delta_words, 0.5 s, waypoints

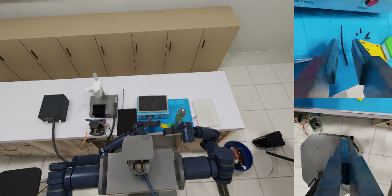R 150 1203 393, -20 97 14, 97 18 16, 0. L 45 1272 512, 42 82 39, 90 -41 -12, 16. Camera 1313, -2 86 51, 100 2 0

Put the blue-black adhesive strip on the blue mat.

R right 0 L left 7 up 13 near 6 tipaway 0
